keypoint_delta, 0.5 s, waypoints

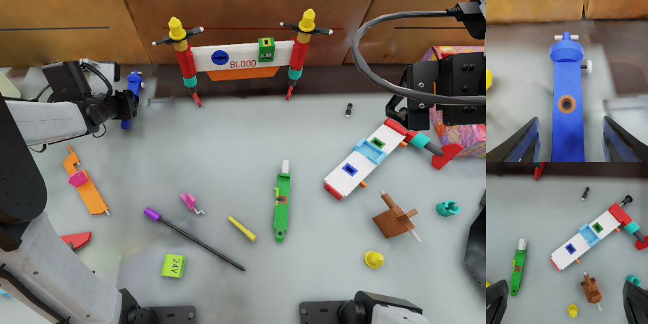R 241 246 197, -1 89 46, 100 -2 5, 98. L -318 510 432, 2 63 77, 100 -1 -2, 54. Camera 553, 0 90 43, 100 0 0

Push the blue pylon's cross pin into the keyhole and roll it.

L498506499498499498507499500
